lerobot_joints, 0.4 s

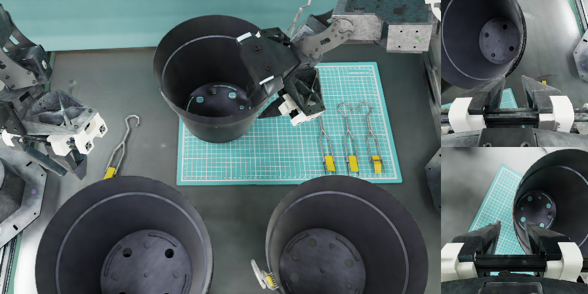R joints -18 -1 16 13 48 -53, 97 -40 192, -3 49 -87, 88 43 21, 38. L joints 7 -28 27 -22 86 118, -46 231 258, -37 -13 -92, 30 92 -25, 27. Camera -275 16 767, 45 1 -89, -1 -100 -2
{"right_j1.pos": -17.7, "right_j2.pos": -1.1, "right_j3.pos": 16.0, "right_j4.pos": 13.5, "right_j5.pos": 47.8, "right_j6.pos": -53.1, "right_grip.pos": 68, "left_j1.pos": 7.4, "left_j2.pos": -28.0, "left_j3.pos": 27.4, "left_j4.pos": -22.0, "left_j5.pos": 85.9, "left_j6.pos": 117.8, "left_grip.pos": 48}

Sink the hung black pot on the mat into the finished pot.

{"right_j1.pos": -16.3, "right_j2.pos": 2.5, "right_j3.pos": 8.3, "right_j4.pos": 9.1, "right_j5.pos": 55.4, "right_j6.pos": -51.5, "right_grip.pos": 68, "left_j1.pos": 0.4, "left_j2.pos": -28.3, "left_j3.pos": 27.6, "left_j4.pos": -21.2, "left_j5.pos": 86.9, "left_j6.pos": 116.2, "left_grip.pos": 50}
